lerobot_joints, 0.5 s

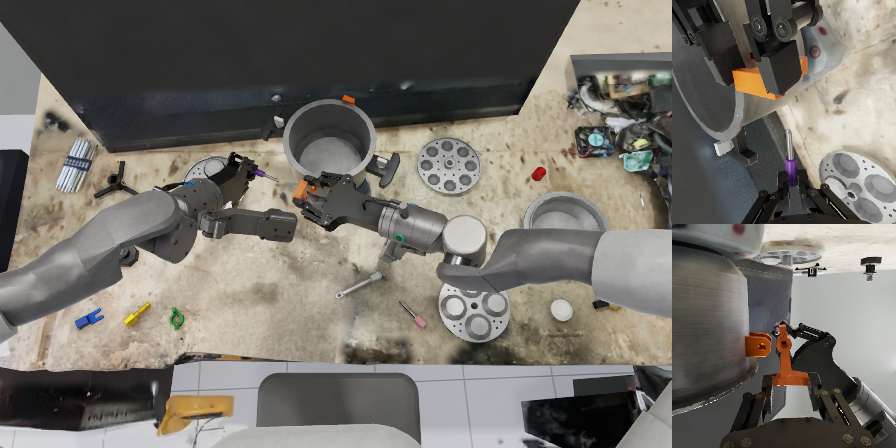R joints 112 36 -141 -110 -86 27 1, 449 47 162, 42 87 -27, -90 43 -3, 33. L joints -111 57 121 -118 -15 32 -26, 503 143 128, 64 -29 -71, -64 29 -71, 9. Camera 146 0 849, 34 0 -94, 0 -100 0
{"right_j1.pos": 112.0, "right_j2.pos": 36.2, "right_j3.pos": -141.1, "right_j4.pos": -110.4, "right_j5.pos": -86.0, "right_j6.pos": 27.2, "right_j7.pos": 0.6, "right_grip.pos": 46, "left_j1.pos": -111.4, "left_j2.pos": 56.7, "left_j3.pos": 121.0, "left_j4.pos": -118.0, "left_j5.pos": -15.3, "left_j6.pos": 32.0, "left_j7.pos": -25.8, "left_grip.pos": 13}

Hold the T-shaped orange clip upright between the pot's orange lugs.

{"right_j1.pos": 112.0, "right_j2.pos": 36.2, "right_j3.pos": -141.1, "right_j4.pos": -110.4, "right_j5.pos": -86.0, "right_j6.pos": 27.2, "right_j7.pos": 0.6, "right_grip.pos": 0, "left_j1.pos": -110.4, "left_j2.pos": 54.0, "left_j3.pos": 119.8, "left_j4.pos": -118.0, "left_j5.pos": -16.8, "left_j6.pos": 34.5, "left_j7.pos": -24.8, "left_grip.pos": 0}
